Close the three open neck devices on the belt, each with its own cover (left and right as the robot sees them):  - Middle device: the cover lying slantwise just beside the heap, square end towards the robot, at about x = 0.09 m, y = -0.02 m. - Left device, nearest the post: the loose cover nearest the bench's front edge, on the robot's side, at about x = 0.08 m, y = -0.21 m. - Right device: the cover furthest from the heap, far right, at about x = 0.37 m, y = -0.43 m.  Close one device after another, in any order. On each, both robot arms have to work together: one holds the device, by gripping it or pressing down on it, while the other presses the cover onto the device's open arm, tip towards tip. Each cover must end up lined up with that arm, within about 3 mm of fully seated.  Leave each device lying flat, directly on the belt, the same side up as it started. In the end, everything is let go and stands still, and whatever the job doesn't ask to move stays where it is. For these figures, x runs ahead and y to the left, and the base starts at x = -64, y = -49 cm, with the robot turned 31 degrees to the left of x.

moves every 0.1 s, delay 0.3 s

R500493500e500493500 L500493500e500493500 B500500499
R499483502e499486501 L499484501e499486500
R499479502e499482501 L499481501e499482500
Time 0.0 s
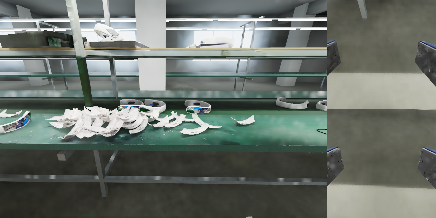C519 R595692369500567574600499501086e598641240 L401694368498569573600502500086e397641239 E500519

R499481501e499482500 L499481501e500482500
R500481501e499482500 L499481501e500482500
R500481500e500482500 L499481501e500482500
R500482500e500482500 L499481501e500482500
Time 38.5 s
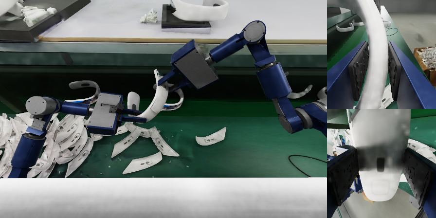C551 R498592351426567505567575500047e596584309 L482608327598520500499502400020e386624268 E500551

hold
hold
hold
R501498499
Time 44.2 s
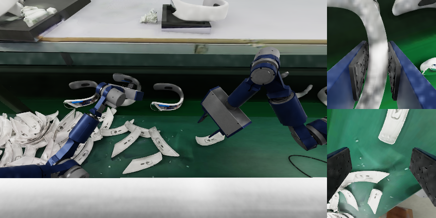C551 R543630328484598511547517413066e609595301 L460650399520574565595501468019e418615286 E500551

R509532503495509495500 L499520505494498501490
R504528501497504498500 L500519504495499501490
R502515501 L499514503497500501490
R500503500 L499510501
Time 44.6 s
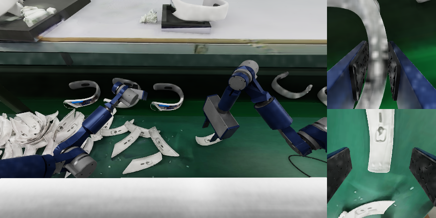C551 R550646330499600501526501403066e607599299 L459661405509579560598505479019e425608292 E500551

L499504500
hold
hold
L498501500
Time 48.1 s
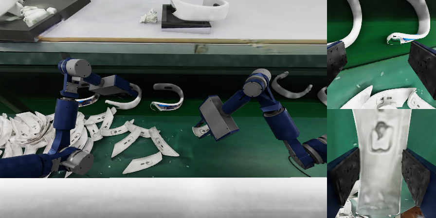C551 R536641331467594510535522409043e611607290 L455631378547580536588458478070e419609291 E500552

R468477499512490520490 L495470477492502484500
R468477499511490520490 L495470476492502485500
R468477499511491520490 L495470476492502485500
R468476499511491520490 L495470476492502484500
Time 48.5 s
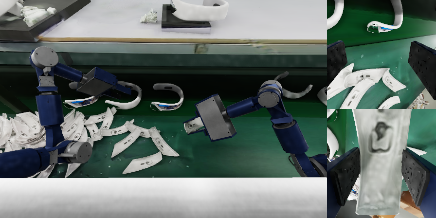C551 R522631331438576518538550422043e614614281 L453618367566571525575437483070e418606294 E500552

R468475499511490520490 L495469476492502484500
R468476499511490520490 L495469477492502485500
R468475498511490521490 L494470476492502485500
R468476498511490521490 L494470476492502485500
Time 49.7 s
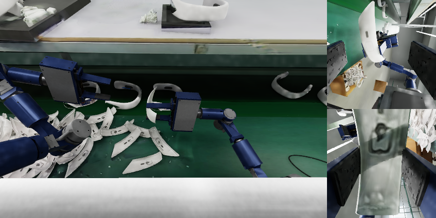C551 R481600330401487496488596475043e585625269 L451587342596528505528404503070e422599298 E500552

R491490499503497506490 L507501500
R498498500
hold
hold
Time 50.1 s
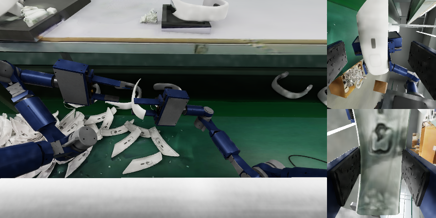C551 R471593329407468482471594483043e571619277 L458589342596528504528404504070e426602295 E500551

L504502500499499499500
L508504500498499499500
L512506500497500500500
L515508500497499500500
L515507499
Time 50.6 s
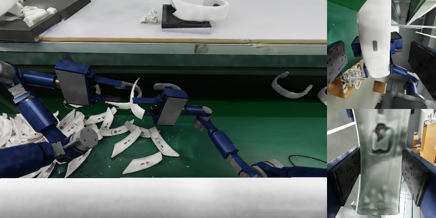C551 R471592329407467482470594483043e570618278 L460590342596528505528404505070e427603294 E500551

L514505499498500500500
L512504500
L511503500
L507501500500500500460
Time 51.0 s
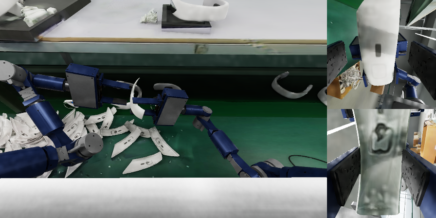C551 R471592329407467482470594483043e570618278 L466593342596528505528404509070e431604291 E500551

L502500500500500500460
L500500500500500500460
L500500500500500500460
L500500500500500500460
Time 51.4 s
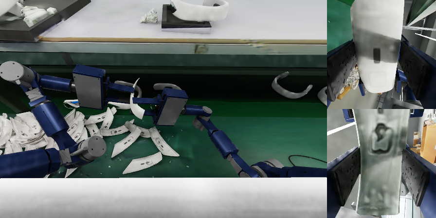C551 R471593329407467482470594482043e570618278 L469594343596528505527404509048e434604290 E500552

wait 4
R500500500500500500521
R500500500500500500521
R500499500500500500513
hold
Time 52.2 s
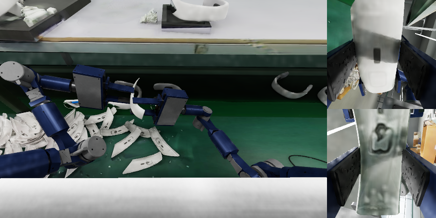C551 R471593329407467482470594483046e570618278 L470594343596528505527404509048e434605290 E500552

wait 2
R502500501
R504501501
R514505502
R523508504
R528514509502502497500
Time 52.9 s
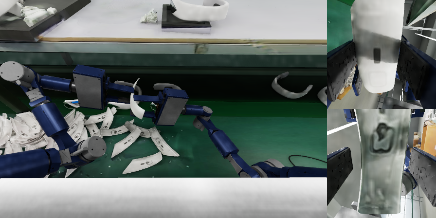C551 R471593329407467482470594483064e571618278 L470594343596528505527404509048e434605290 E500552

R530518511503503493500
R527524515506506487500
R522528518508509482500
R520530519509510480500
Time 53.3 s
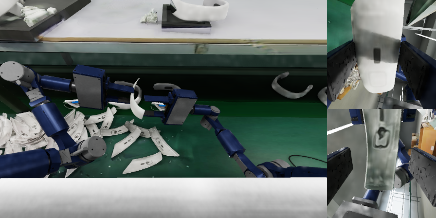C551 R481597332406470483473595485064e577619278 L470594343596528505527404509048e434605290 E500552

R519530519510510479500
R520530520510510479500
R520530520510510479500
R519530520510510479500
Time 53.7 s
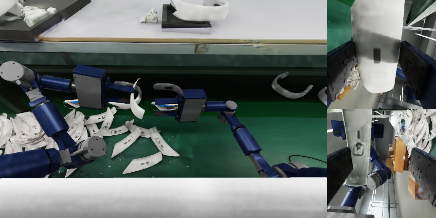C551 R491609339400498493498600499064e590621278 L469594343596528505527404509048e434605290 E500552

R519530520510510479500
R520530520510509479500
R520530521510509479500
R520526524510510479493
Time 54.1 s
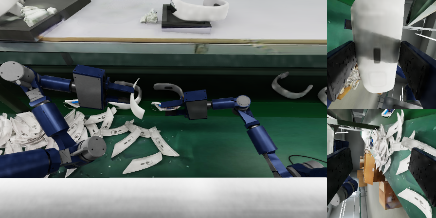C551 R499623348405529510530595512064e600620278 L469594343596528505527404509048e434605290 E500552

R521525527510510479493
R520521532510510479500
R520518537510510479500
R519515539510510479500
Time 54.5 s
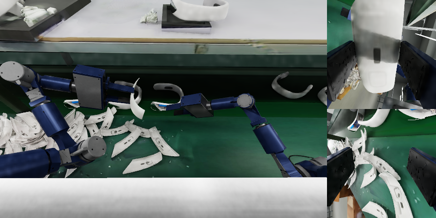C551 R508636358422555529561577518059e605618280 L470594343596528505527404509048e434605290 E500552

R519515540510510479500
R519515539510509479500
R519515539510509479500
R519515540510510479500
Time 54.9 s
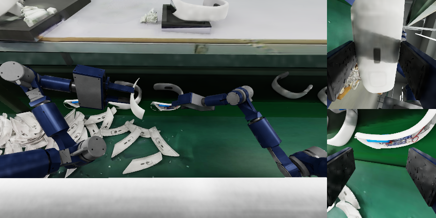C551 R517644374449570549585550516058e601615285 L470594343596528505527404509048e434605290 E500552

R518514539510510480500
R514511530508507484500
R510507521506505488500
R505504511503503494500
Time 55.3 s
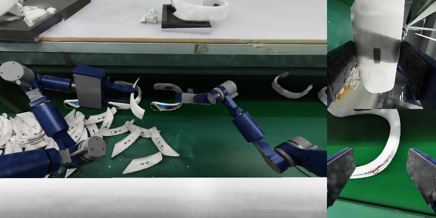C551 R527652391481573565598519508058e591611290 L470594343596528505527404509048e434605290 E500552

R500500502
hold
hold
hold
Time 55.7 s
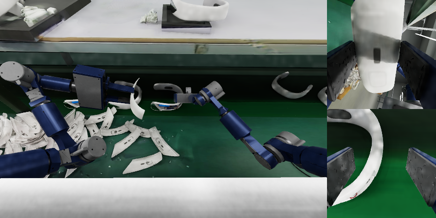C551 R530655399496570571600504502058e583609292 L470594343596528505527404509048e434605290 E500552

hold
R499502505500500500484
R497505509500499500484
R497511514500499500494
R496514519
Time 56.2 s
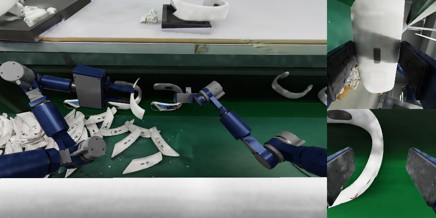C551 R530655399496570571600504502053e582608293 L470594343596528505527404509048e434605290 E500552

R496514518501499500500
R497513517
R498511513
R498509511
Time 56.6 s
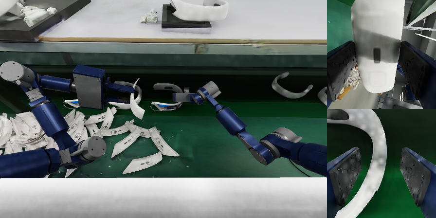C551 R528661406495570572600504503044e579605295 L470594343596528505527404509048e434605290 E500552

R499504506500500500460
R500501501500500500460
R500500500500500500482
R500499500500500501482
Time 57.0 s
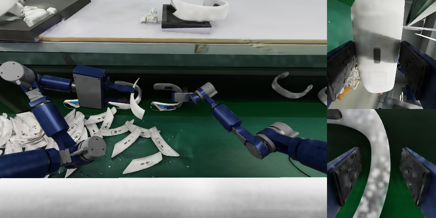C551 R528666411495569572600504504032e575601298 L470594343596528505527404509048e434605290 E500552

R500499500500500501482
hold
hold
hold
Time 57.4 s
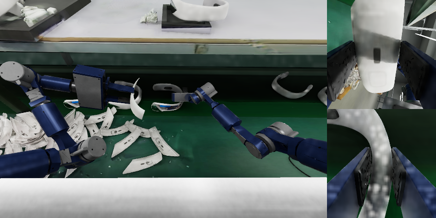C551 R528666411494570572600504504020e574601298 L470594343596528505527404509048e434605290 E500552

hold
R500493498 L501498501501500501490
R500486497 L502497502502499503490
R499479495 L503496503503499504490
R499473492 L505496504503499505490
R502474482499504501490 L505495505503498506490
R504477473498507502490 L505495505504498506490
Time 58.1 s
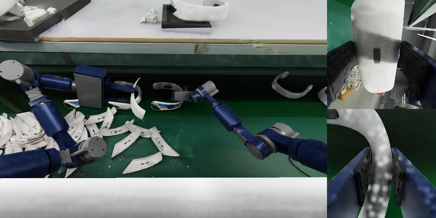C551 R528662410494570572600505504020e576602297 L470594343595531506530405508048e434604290 E500552

R507482461497510503490 L505495505504498506490
R508485452496513504490 L505495504503498506490
R507486450495515504490 L505495504503498506490
R507487451495516505490 L505495505504498506490
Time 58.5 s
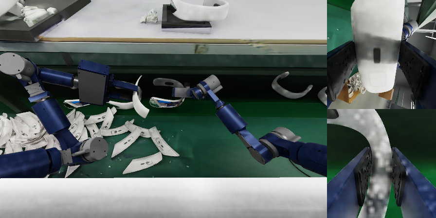C551 R529650401498571571600507496020e578606294 L472593345592539510539408504048e436603291 E500552

R501485458494517506490 L505495505504498505490
R496485465493518507490 L505495504503499505490
R492484470493520509490 L505496504503499506490
R490484472492521509490 L505495505504498506490
